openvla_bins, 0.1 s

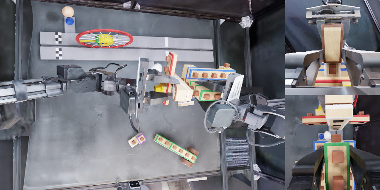R 160 -16 602, -69 -37 62, 11 -90 -42, 30. L 88 -18 576, 99 11 3, -11 90 43, 31. Camera 870, 27 -7 -96

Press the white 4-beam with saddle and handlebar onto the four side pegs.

128 128 128 128 128 128 0 128 128 128 128 128 128 0
